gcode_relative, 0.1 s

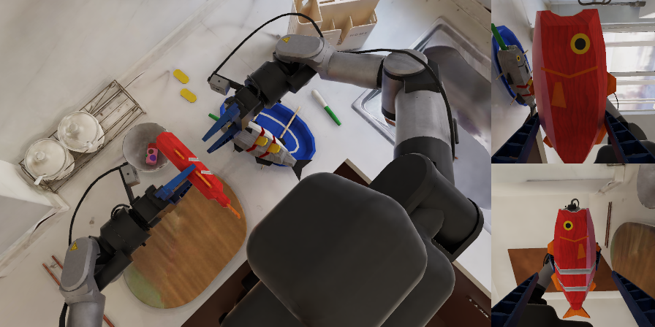R 359 -73 386, 0 100 0, 0 0 -100, 100. L 336 2 385, 0 -100 0, 0 0 100, 77. Camera 141 30 1240, 15 -15 -98, -70 -71 0

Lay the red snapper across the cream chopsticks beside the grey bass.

T1 G91 G1 X1.1 Y5.1 Z-0.1 A-0.1 B0.1 C-0.2 S100.9
T2 G91 G1 X0.0 Y0.0 Z0.0 A0.0 B0.0 C0.0 S35.9
